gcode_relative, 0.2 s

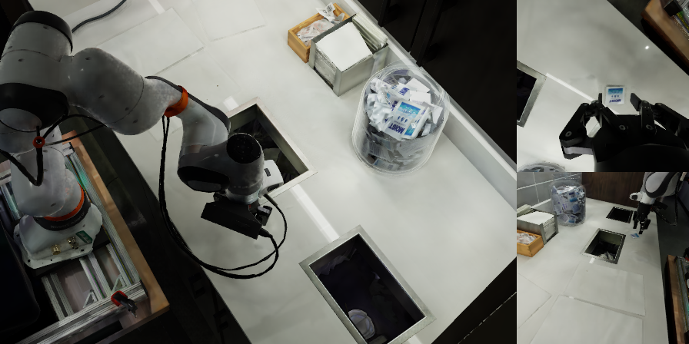R 364 -239 38, -2 1 -100, -60 80 2, 66. Camera 68 -825 1484, 24 41 -88, 86 -50 0

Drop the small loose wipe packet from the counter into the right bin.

G91 G1 X0.0 Y0.0 Z0.0 A0.0 B0.0 C0.0 S66.7
